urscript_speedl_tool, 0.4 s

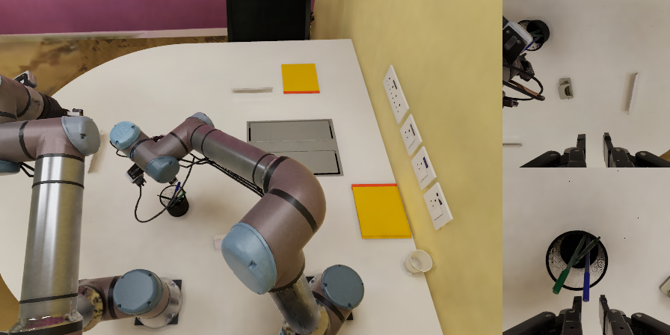R -298 912 526, 14 98 14, -68 0 73, 21. L -498 627 542, -1 88 48, -100 0 -1, 21. Camera 1080, -2 85 53, 100 2 0

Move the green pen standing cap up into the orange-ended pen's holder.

speedl(in_tool([0.001, -0.022, 0.012, 0.02, 0.11, 0.26]), a=5) # right
rq_move(193) # right
speedl(in_tool([0.000, 0.000, 0.000, 0.00, 0.00, 0.00]), a=5) # left
rq_move(193) # left
